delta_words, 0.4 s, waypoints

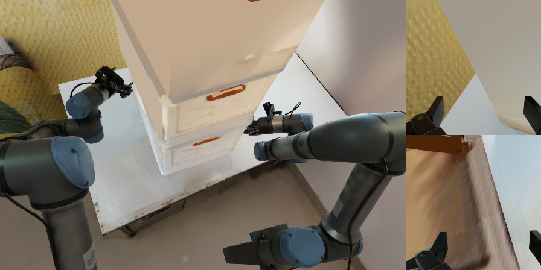R 272 919 531, -81 55 17, 57 82 2, 88. L -228 855 712, 30 43 85, 79 38 -47, 88. Camera 1002, 12 88 46, 99 -14 0

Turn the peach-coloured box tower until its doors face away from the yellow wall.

R left 3 up 4 near 19 tipaway 1 ccw 2 L right 17 up 2 away 17 cw 4
